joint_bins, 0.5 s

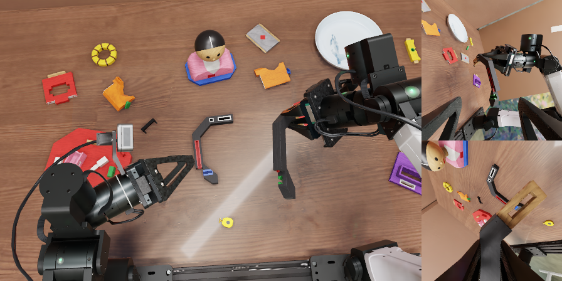R joints 11 79 72 -62 -36 73, 281 -98 230, 22 61 -76, -77 -37 -53, 20. L joints -1 32 30 -14 60 -54, 191 99 287, 45 -89 -12, -29 -27 92, 62. Camera 30 52 850, 33 0 -94, -6 -100 -2

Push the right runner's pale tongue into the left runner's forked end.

145 123 120 162 86 146 0 101 151 107 217 141 52 169
